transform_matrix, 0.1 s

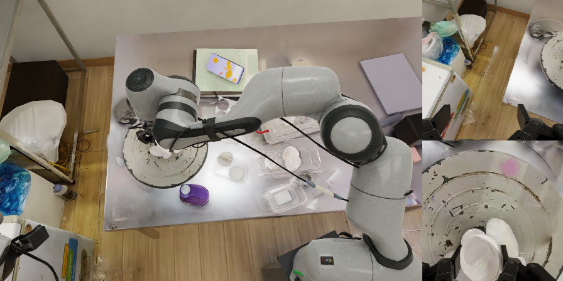R 566 6 172, 1 -1 -100, -1 -100 1, 52. L 350 374 415, 49 -1 -87, 2 -100 2, 90. Camera 122 17 1100, 37 -16 -92, -39 -92 0
right matrix: 1.000 -0.009 0.011 0.566 -0.009 -1.000 -0.010 0.006 0.012 0.010 -1.000 0.172; gripper: 0.052
left matrix: 0.869 0.020 0.494 0.350 0.026 -1.000 -0.006 0.374 0.494 0.018 -0.869 0.415; gripper: 0.090

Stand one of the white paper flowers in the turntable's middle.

right matrix: 1.000 -0.010 0.004 0.566 -0.010 -1.000 0.002 0.008 0.004 -0.002 -1.000 0.169; gripper: 0.011
